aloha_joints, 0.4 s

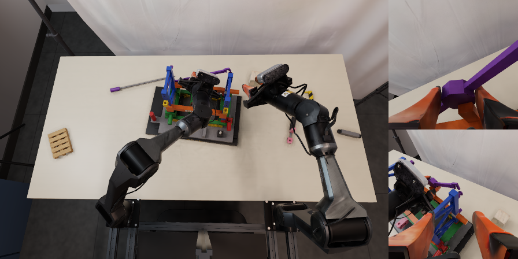R joints 6 79 -68 43 41 -46, 382 -161 328, 68 48 -55, 54 -84 -7, 50. L joints -37 125 -90 82 43 -78, 492 9 191, 91 4 -41, -15 -89 -42, 39. Camera 2 -3 980, 33 3 -94, 2 -100 -3
[-0.652, 2.177, -1.577, 1.432, 0.745, -1.365, 0.39, 0.108, 1.376, -1.193, 0.755, 0.709, -0.805, 0.50]

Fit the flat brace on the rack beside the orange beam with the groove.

[-0.657, 2.188, -1.583, 1.437, 0.759, -1.357, 0.00, 0.108, 1.376, -1.193, 0.755, 0.709, -0.805, 0.51]
